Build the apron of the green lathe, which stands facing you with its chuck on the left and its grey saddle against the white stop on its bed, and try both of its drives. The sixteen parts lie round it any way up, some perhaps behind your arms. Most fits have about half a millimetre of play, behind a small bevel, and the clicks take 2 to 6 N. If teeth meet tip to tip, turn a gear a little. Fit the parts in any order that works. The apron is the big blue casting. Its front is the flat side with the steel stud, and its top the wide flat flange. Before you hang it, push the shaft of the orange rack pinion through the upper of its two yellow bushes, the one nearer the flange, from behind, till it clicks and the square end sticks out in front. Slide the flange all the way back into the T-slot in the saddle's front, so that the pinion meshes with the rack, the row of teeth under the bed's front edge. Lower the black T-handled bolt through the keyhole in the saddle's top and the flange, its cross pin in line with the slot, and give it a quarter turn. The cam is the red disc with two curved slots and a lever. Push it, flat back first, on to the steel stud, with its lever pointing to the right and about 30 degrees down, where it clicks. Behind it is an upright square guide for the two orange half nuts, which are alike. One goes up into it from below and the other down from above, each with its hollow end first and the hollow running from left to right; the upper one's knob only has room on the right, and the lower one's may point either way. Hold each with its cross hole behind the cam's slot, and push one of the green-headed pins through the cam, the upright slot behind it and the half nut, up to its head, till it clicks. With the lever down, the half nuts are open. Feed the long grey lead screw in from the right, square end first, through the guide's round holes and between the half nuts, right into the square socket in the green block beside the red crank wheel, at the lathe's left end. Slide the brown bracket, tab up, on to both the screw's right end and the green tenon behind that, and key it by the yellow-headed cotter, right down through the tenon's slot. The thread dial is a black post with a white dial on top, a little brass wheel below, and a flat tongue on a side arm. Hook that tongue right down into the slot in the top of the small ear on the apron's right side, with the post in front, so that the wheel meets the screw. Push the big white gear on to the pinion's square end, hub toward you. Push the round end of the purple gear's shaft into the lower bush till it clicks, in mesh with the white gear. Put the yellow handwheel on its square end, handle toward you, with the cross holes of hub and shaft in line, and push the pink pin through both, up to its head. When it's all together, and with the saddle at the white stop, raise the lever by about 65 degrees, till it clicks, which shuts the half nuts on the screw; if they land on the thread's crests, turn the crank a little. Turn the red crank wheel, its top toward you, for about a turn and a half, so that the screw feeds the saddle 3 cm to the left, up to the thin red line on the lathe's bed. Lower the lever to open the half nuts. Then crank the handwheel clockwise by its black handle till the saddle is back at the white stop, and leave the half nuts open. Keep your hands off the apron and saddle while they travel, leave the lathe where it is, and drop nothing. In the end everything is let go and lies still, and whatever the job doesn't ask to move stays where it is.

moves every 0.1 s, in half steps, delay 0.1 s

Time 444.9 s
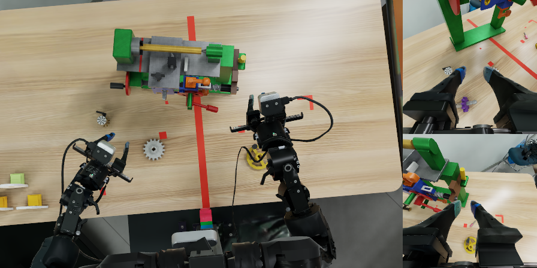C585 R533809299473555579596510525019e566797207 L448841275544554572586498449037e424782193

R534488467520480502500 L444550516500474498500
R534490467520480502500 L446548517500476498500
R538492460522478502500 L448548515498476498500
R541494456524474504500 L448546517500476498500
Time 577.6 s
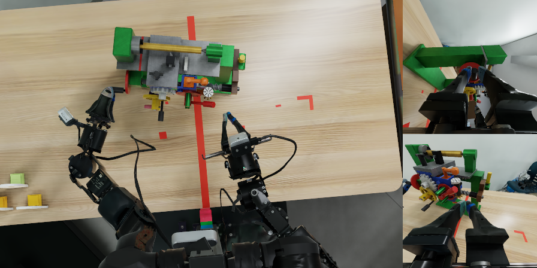C585 R514812290468519593595503532000e565797199 L446819305536489593497401489014e464800221

hold
hold
L504510500492500499490
L506516499486500499490
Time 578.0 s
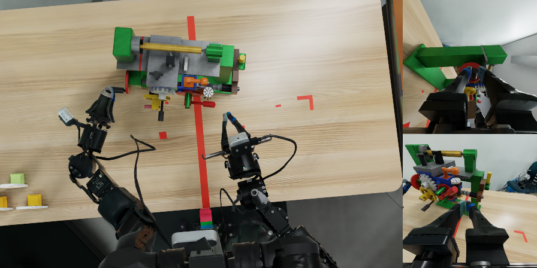C585 R514812290468519593595503532000e565797199 L446820304536491593497400492014e464800221

L506512499488500497490
L506514503
L506518505
L505522507
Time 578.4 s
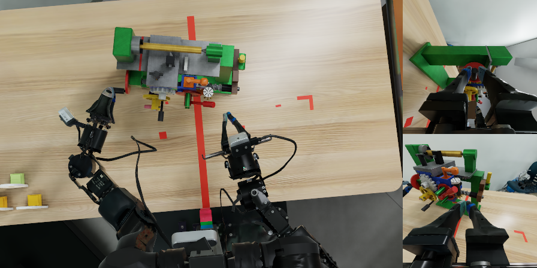C585 R514812290468519593595503532000e565797199 L446822305535495593496400496014e464800221

L505520509
L505520513
L505518515
L507514515
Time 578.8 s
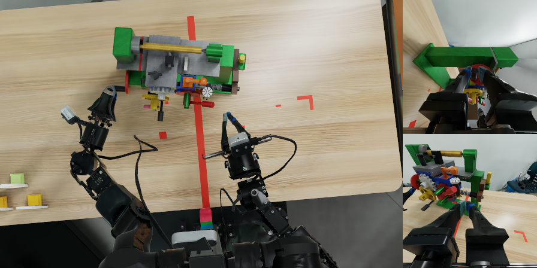C585 R514812290468519593595503532000e565797199 L446825307535495593496400496014e461799223

L506512517
L506510519
L506508519
L506504519
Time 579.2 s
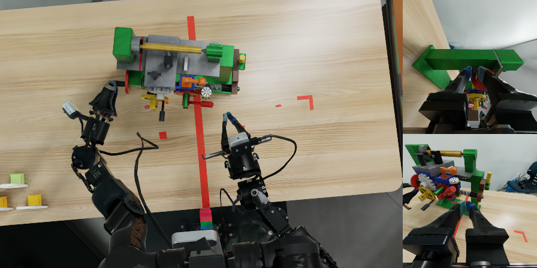C585 R514812290468519593595503532000e565797199 L446827310535495593496400496014e458796226

L506504519
L506500519
L506498517
L507496515
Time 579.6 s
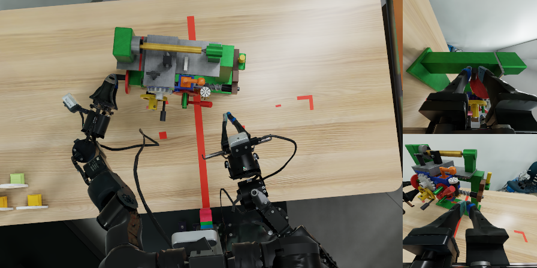C585 R514812290468519593595503532000e565797199 L446826314535494593496400495014e454794230

L507494515
L507496511
L507496509
L507494509
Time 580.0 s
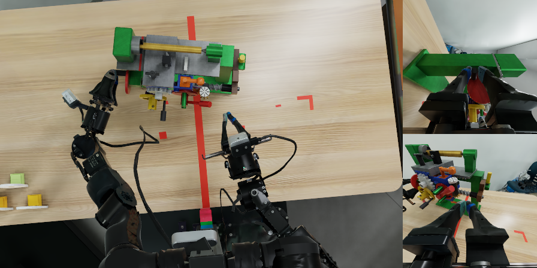C585 R514812290468519593595503532000e565797199 L447824316536494593496400495014e455793231

L507488509
L507486507
L507488507
L506484505
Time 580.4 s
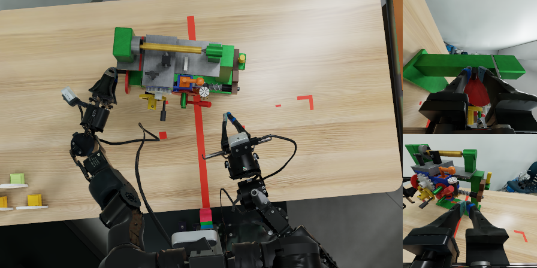C585 R514812290468519593595503532000e565797199 L447823317536497593496400498014e457794231

L506478503
L504480502
L504478500
L504478496
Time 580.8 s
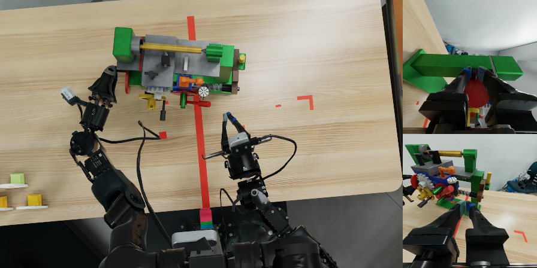C585 R514812290468519593595503532000e565797199 L447821318535498594496400499014e459795230

L505476490
L505478486
L503484492
L503488490
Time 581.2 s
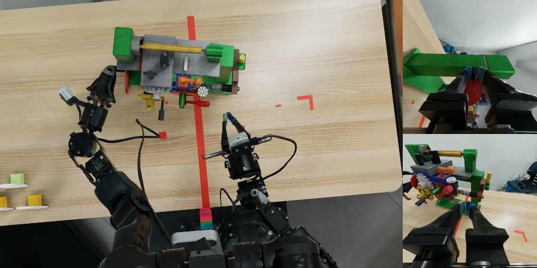C585 R514812290468519593595503532000e565797199 L447817317535497594496400498014e462796228

L503488486
L503488488
L503492486
L502494484
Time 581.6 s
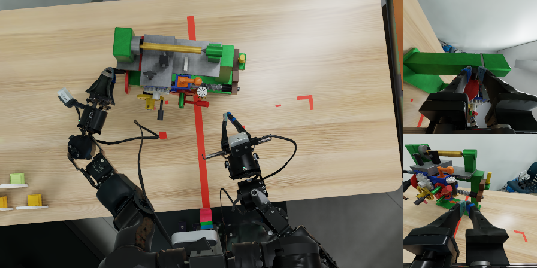C585 R514812290468519593595503532000e565797199 L447815315535496594496400498014e463797227

L504494484
L504498484
L504498482
L504500482
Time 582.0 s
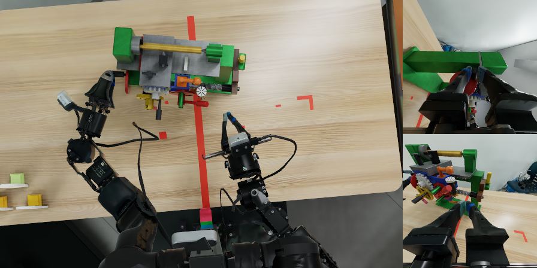C585 R514812290468519593595503532000e565797199 L446814313535496594496400497014e465798225

L503500488
L505502494
L504502496
L504502496
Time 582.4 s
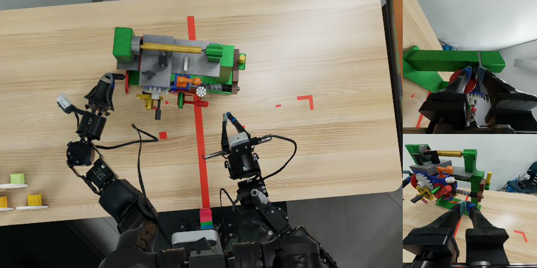C585 R514812290468519593595503532000e565797199 L446813312535496594496400497014e465798224

L504500496
L504502496
L504502496
L504502496
L504502498
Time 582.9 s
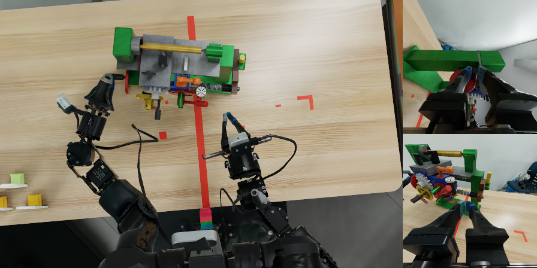C585 R514812290468519593595503532000e565797199 L446813312535495594496400496014e465798224

L502502498
hold
hold
hold
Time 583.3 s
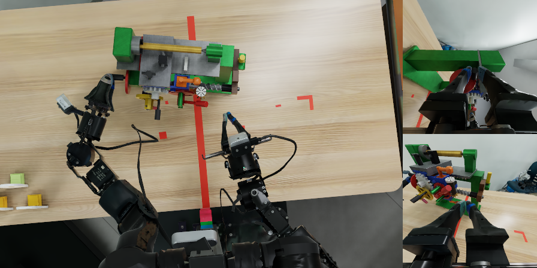C585 R514812290468519593595503532000e565797199 L446813311535495594496400496014e465798224

hold
hold
L501502494
L499502488
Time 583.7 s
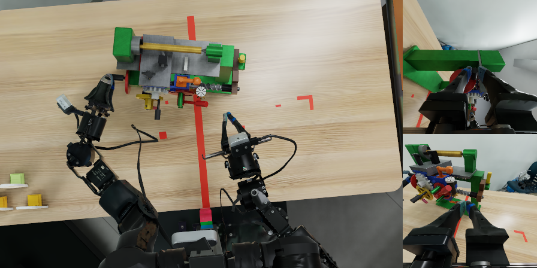C585 R514812290468519593595503532000e565797199 L446813311535495594496400496014e465799224

L499504486
L499504488
L501504492
L500502498
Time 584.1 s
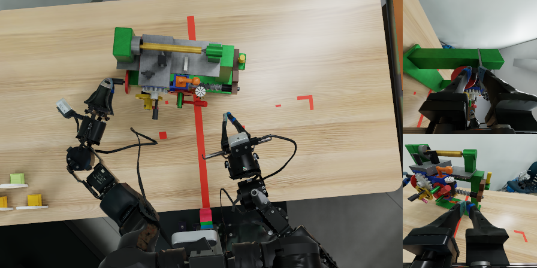C585 R514812290468519593595503532000e565797199 L446814309535495594496400496014e466799222

hold
hold
hold
R481478494498492504500 L500504500500500500516
R459456490497482506500 L500506500498500500516
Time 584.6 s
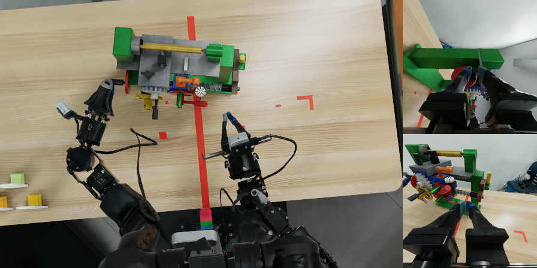C585 R514813290468522592595504532000e565797199 L446814308535494593495400496016e466799222

R461452490501482506500 L500506500498500500513
R455462503504482502500 L486498484
R442470512502478498500 L479498466
R438468516504476496500 L474498459
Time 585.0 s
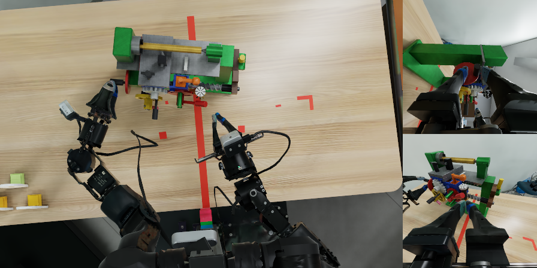C585 R505806289456521588590507543000e565797202 L448816306538496592495400497028e467800221

R447482531504484496500 L494498457501500514500
R453500545502492496500 L519500454500506524500
R470506533 L537502454499510532500
R489502513 L544502460501512534500e510510439
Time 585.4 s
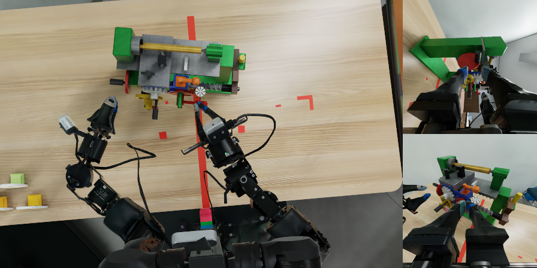C585 R495803295449520584586504551000e560800211 L450817297541501591504400499028e469802213

L546500465502514534500e501508436
L546504465501514532500
L522498478502508522500
L520494484504506519500e490500463
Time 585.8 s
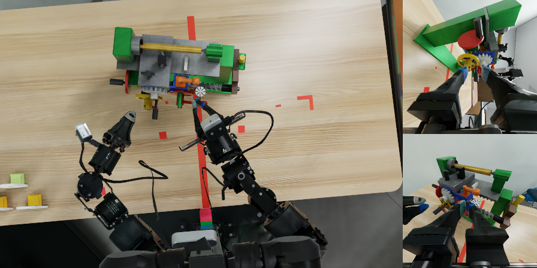C585 R495803296449520583586504552000e559800212 L461818288551512585526403498028e471803202

L522496484504506519500e482500456
L524500482502506518500
L515498488502504516500
L509494493503502514500e479498472
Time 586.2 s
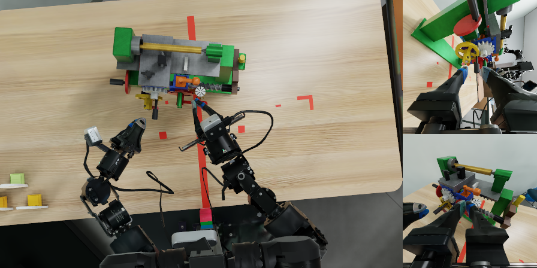C585 R495803296449520583585504552000e559800212 L466819284554518583536407496028e470803195

L509494495503502510500e469498469
L509498493501504510500
L507496495501502508500
L504494496503500508500
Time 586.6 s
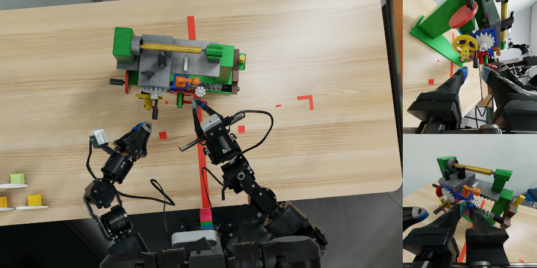C585 R495803296448520583585504552000e559800212 L469819282555521581541409495028e467802191

L504494496503500508500e472494477
L502494500503500506500e464494480
L498496500
L496494504
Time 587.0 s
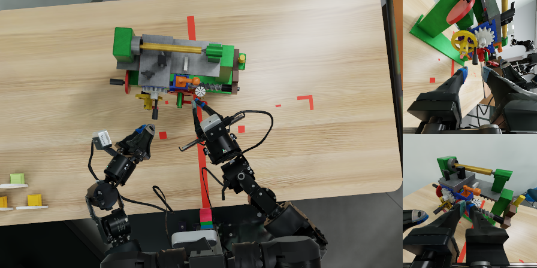C585 R495803296448520583585504552000e559800212 L471819281555523580545411495028e464802188

L495494506
L493494505
L493492505
L496494504
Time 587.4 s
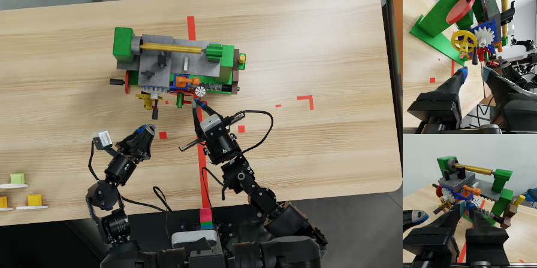C585 R495803296448520583585504552000e559800212 L470819282555523580545411494028e464802188

L498496504
hold
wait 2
R502506498
R506510497
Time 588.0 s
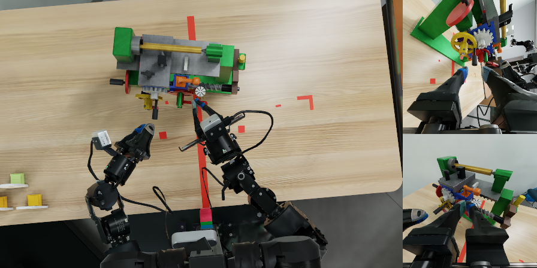C585 R495803296448520583585504552000e559800212 L470819282554522581545411494028e464802188

R508514497
R508512499
R510510499
R512508499
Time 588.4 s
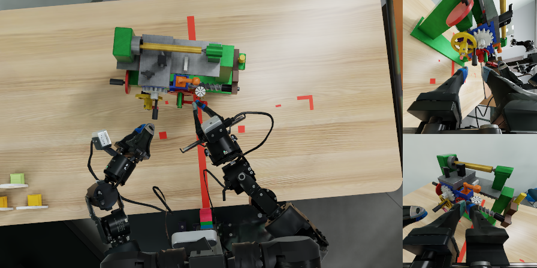C585 R495805295448520583585504552000e560800211 L470819282554522581545411494028e464802188

R514510499
R516512502
R516514502
R516512502
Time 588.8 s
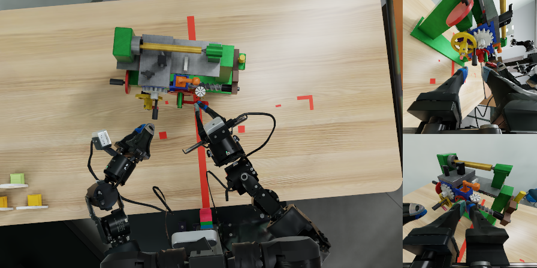C585 R496806295447519583585504553000e561799210 L470819282554522581545411494028e464802188

R516512502
R516514502
R514514501
R514514501
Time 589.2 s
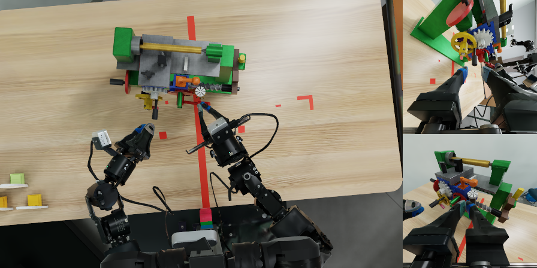C585 R498808295447519583585504553000e562799210 L470819282554522581545411494028e464802188

R516514502
R516514502
R514514501
R512514501
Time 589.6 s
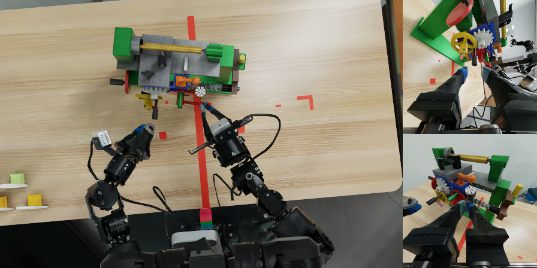C585 R500810295448519583585504553000e563799209 L470819282554522581545411494028e464802188

R512514501
R512516501
R512516501
R512516501
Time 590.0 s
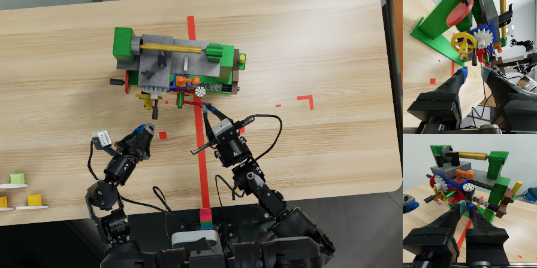C585 R501812295447519583585504553000e563799209 L470819282554522581545411494028e464802188

R512516501
R510516501
R510516501
R508516501
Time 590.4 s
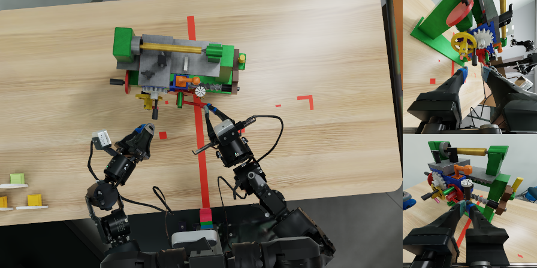C585 R502814295448519583585504553000e564799208 L470819282554522581545411494028e464802188

R506518501
R504516498
R502516498
R502516500
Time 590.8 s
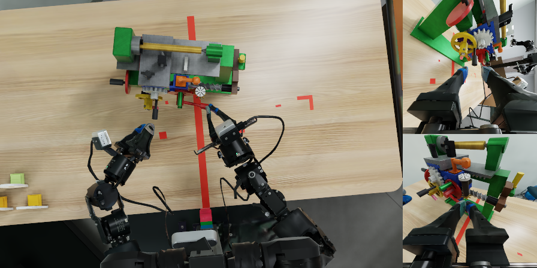C585 R503817295448519583585503552000e563799208 L470819282554522581545411494028e464802188

R502514500
R500514500
R498514502
R498512502
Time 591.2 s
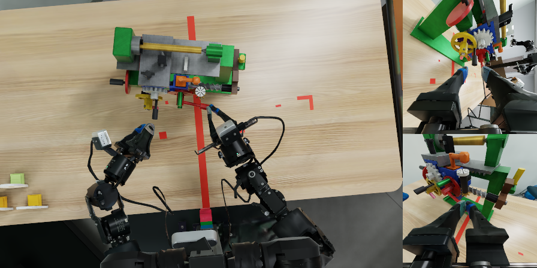C585 R503820295448520583585503552000e563799208 L470819282554522581545411494028e464802188

R498512502
R498512502
R498512500
R496512500
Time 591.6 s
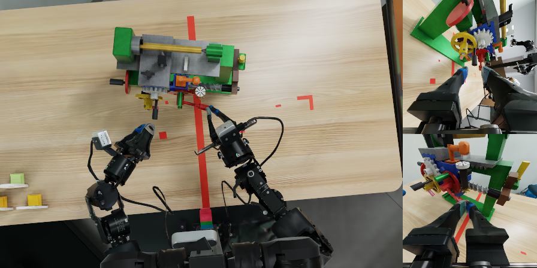C585 R503822295449520583585504552000e562799208 L470819282554522581545411494028e464802188

R496514502
R494512501
R498506502
hold
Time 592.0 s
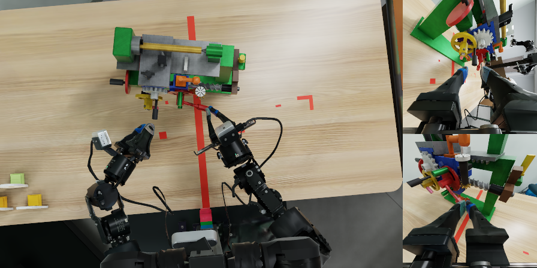C585 R503825295449520583585504552000e561799208 L470819282554522581545411494028e464802188

hold
hold
R512492485
R523486474498502500500
R527486471
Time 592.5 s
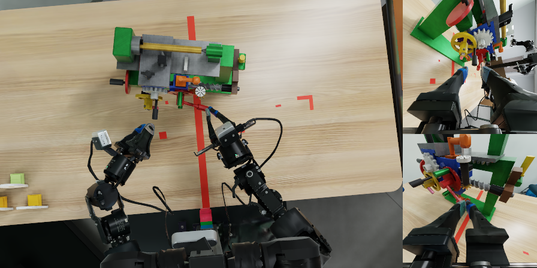C585 R504824292448521583585504552000e563799207 L470819282554522581545411494028e464802188

R525488476
R520490480
R516492484
R513492487
